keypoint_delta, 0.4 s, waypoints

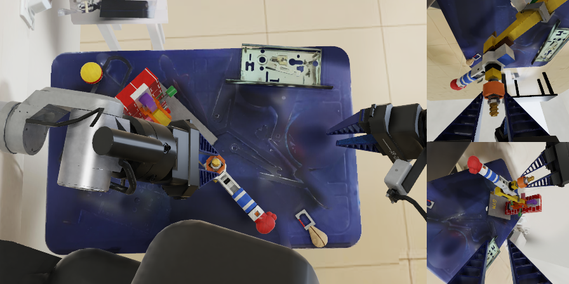R 208 874 170, -77 64 -3, -59 -69 42, 32. L 0 899 129, 52 85 1, 0 -1 100, 32. Camera 1166, 0 98 18, 100 0 0

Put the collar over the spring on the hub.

R500500500497497502502503498 L500511500500500468500499531
